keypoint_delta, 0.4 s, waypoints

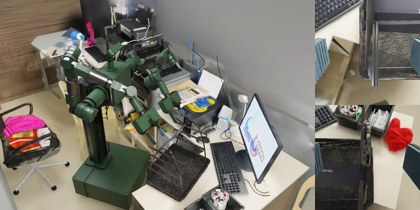R 6 966 1104, 55 74 -39, -57 -1 -82, 74. L 130 1027 1364, 46 82 -33, -58 0 -82, 74. Camera 1341, 0 56 83, 100 0 0

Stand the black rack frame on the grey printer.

R514513487491501485507501511 L510517492508501513490501488
